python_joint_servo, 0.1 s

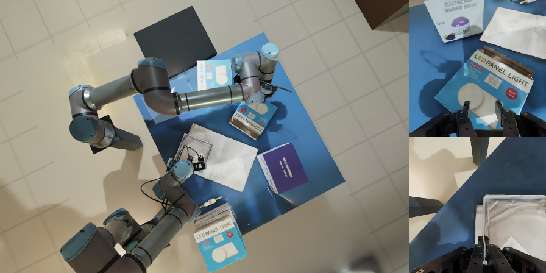R joints 106 -85 134 -139 -90 64, 341 -67 32, -1 0 -100, 74 67 -1, 3. L joints 74 -25 28 -88 -118 -79, 826 78 94, -19 -43 -88, -91 42 -1, 45. Camera 434 -78 1420, 4 8 -100, 89 -45 0
right.servo_j([1.850, -1.480, 2.337, -2.422, -1.562, 1.125])
right.gripper.move(0.003)
left.servo_j([1.291, -0.444, 0.496, -1.539, -2.058, -1.381])
left.gripper.move(0.045)

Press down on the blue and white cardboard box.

right.servo_j([1.850, -1.491, 2.333, -2.409, -1.562, 1.125])
right.gripper.move(0.000)
